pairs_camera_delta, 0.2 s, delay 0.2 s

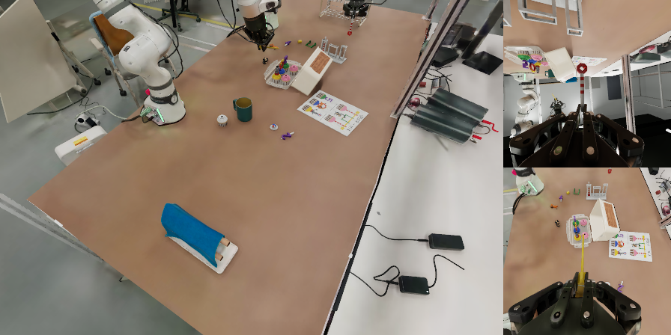R 43 -490 1016, 23 30 92, 81 46 -36, 17. L 532 -796 1308, -32 85 -42, 93 21 -29, 8. Camera 858, -3 -59 -81

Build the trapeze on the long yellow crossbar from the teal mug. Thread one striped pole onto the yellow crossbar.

R: position x=+53 y=-33 z=+9 rotation rx=+5.1 ry=+1.9 rz=-1.6 grip=-17 | L: position x=-16 y=-8 z=-6 rotation rx=-4.7 ry=+11.4 rz=-2.1 grip=-7
